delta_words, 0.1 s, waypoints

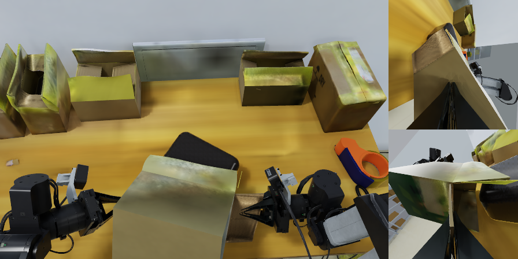R 120 752 239, -100 4 -7, -3 54 84, 2. L -161 691 237, 78 44 45, 46 -88 8, 5. Camera 880, 0 85 52, 100 0 0

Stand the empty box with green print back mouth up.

R left 1 away 6 tipaway 2 cw 2 close 2 L right 2 up 10 tipaway 2 cw 1 tipright 1 open 1
